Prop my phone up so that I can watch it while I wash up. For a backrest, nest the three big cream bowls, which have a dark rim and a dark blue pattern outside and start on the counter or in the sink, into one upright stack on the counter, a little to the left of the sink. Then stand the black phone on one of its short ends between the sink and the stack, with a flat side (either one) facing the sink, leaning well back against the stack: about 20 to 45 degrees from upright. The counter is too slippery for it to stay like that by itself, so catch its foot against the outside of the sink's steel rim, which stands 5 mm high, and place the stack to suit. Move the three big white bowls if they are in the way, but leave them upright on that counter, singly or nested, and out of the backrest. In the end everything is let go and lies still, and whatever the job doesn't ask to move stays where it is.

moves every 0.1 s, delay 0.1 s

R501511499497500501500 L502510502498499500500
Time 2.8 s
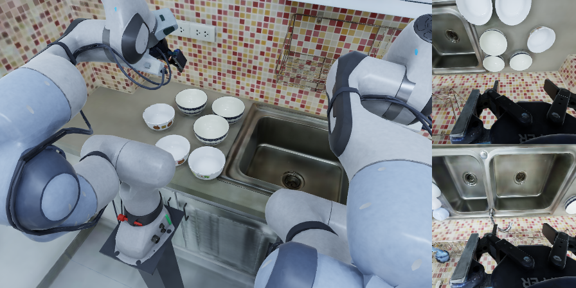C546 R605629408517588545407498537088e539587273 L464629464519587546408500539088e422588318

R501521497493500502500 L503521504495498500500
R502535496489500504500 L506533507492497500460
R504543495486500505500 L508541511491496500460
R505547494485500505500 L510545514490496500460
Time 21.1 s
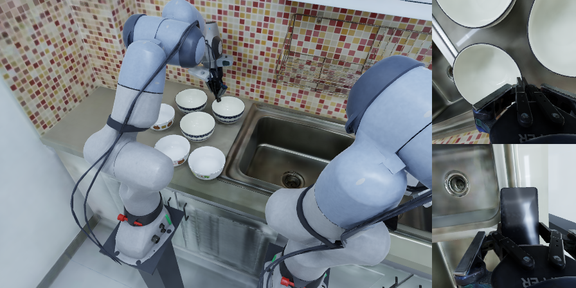C546 R628708379505600495453498412074e569562320 L503710523512598483438520576005e467589432

R474483541507498507490 L500500499500500499495
R474483542507498507490 L499500499500500499495
R474483542507499506490 L500489499
R475482543507499506490 L500479499
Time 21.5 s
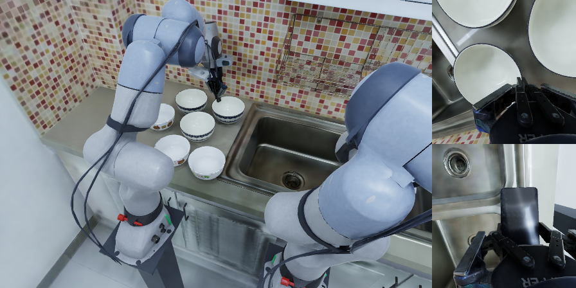C546 R617706389498600498455498411074e569562318 L503710523513598483438521576005e467588432

R476482544506499506490 L500464499
R477481545506499507490 L500451499500499500495
R478481546506499507490 L498441497500497500495
R478481547506499506490 L496436494499496501495
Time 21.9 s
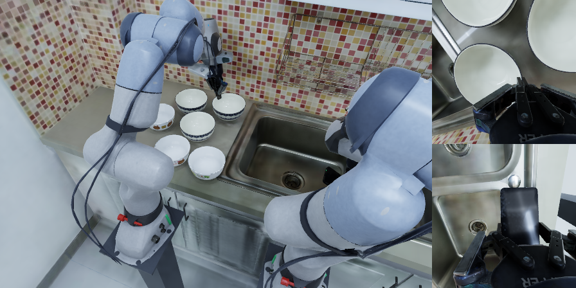C546 R606703398491600502456497410074e570562317 L504703524514598485439521576005e466586430

R478481548507499506490 L489438489498494502495
R478482548507499506490 L482442484498493502495
R478482548506499507490 L472452477498492503495
R478482548506499507490 L465460472498492504495
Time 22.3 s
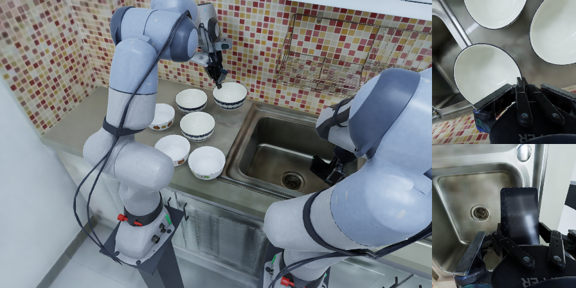C546 R596700408484599505458498409074e572562319 L503688522517598486435522573005e462579424

R479483549506499506490 L459471466498492504495
R480484550506499506490 L457478463498492504495
R481486550505499506490 L455485461498492504495
R482488550504499506490 L455490463499493504495
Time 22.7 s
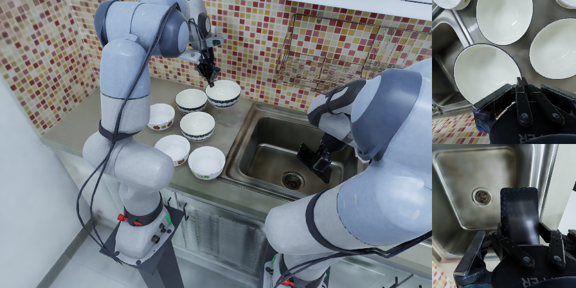C546 R584695418476597509460499408074e573562321 L493684514518597485430523568005e457573416

R483490551504499505490 L456494465500493504495
R484491552504499505490 L457497466501494504495
R484491553504499505490 L458498467501494503495
R486492552504499504490 L461498469501495503495
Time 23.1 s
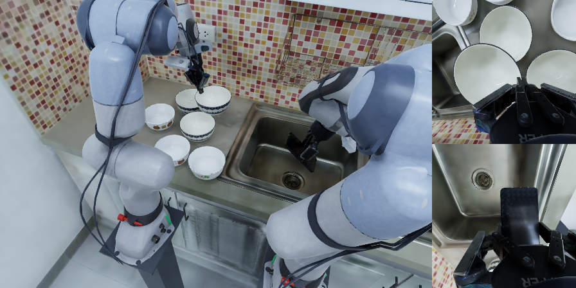C546 R573692428468594511462498407074e573562326 L482686504518597486426523563005e453568408

R495494544504500502490 L469495477501496503495
R498495541504501502490 L473493481501497503495
R500496537504501502490 L477492485501498502495
R501495536504501502490 L478492488
